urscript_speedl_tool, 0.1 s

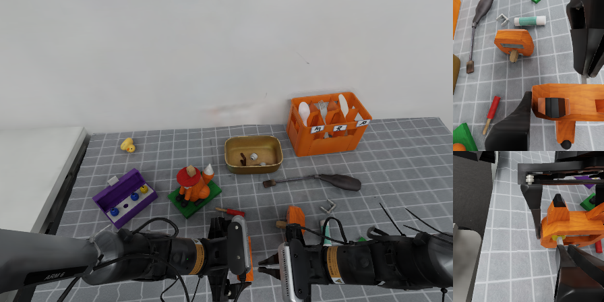R 57 524 154, -75 64 15, -1 -25 97, 3. L 14 535 176, 62 76 20, 3 24 -97, 82. Camera 616, -3 75 66, 100 3 0

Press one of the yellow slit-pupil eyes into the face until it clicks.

speedl(in_tool([0.019, 0.002, 0.024, 0.00, 0.00, 0.00]), a=5) # right
rq_move(255) # right
speedl(in_tool([0.006, 0.001, 0.001, 0.00, 0.00, 0.00]), a=5) # left
rq_move(150) # left
